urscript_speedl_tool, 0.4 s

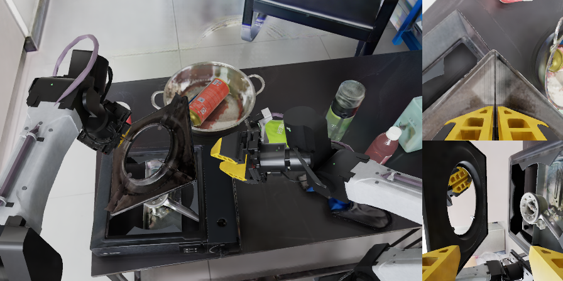R 21 608 363, -94 31 16, 31 95 1, 56. L -200 616 427, 11 93 35, 52 -35 78, 2. Camera 826, 0 83 56, 100 0 0

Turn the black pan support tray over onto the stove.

speedl(in_tool([-0.009, -0.040, 0.032, 0.29, 0.08, 0.11]), a=5) # right
rq_move(72) # right
speedl(in_tool([-0.024, 0.042, -0.017, -0.39, -0.49, -0.30]), a=5) # left
rq_move(255) # left
